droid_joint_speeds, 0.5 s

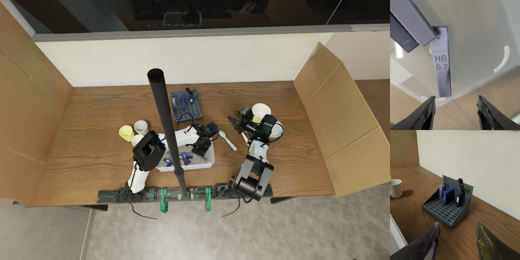R joints -28 73 34 22 -73 -24, 334 -248 235, 70 71 -9, 71 -69 11, 39. L joints -57 117 87 -54 6 -114, 211 -102 53, -2 -14 -99, 85 -53 6, 46. Camera -166 -43 1007, 48 -2 -88, -4 -100 0

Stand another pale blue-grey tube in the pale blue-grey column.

[0.00, 0.00, 0.00, 0.00, 0.00, 0.00, 0.58, 0.02, 0.04, -0.14, 0.12, 0.02, 0.00, 0.51]
